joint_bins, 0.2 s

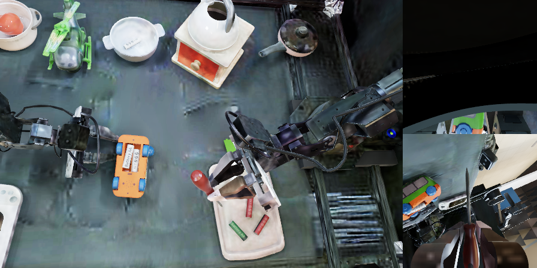R joints 26 -18 52 35 -8 -4, -167 -114 182, -33 82 -46, -90 -12 42, 15. L joints -7 25 58 -7 -59 11, -36 59 14, -4 -91 -41, 98 -12 16, 22. Camera -253 3 713, 33 -18 -92, -7 -98 17

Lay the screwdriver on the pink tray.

126 123 130 146 140 125 0 128 128 128 128 128 128 0
